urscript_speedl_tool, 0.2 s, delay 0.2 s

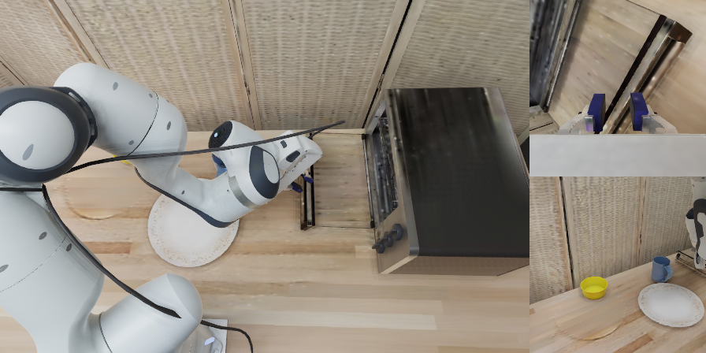R 46 820 384, 58 82 1, -74 53 -42, 26. Camera 919, -6 89 44, 100 6 0

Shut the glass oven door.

speedl(in_tool([-0.002, 0.070, 0.040, 0.10, 0.10, 0.62]), a=5)
rq_move(187)
